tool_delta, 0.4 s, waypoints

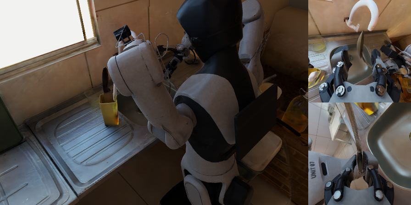R 52 672 982, -58 53 -62, -13 69 71, 14. L -92 520 970, -19 41 89, 86 -37 35, 51. Camera 1000, 0 65 76, 100 0 0

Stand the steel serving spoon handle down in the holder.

R500500500500500500486 L498500534500501500499
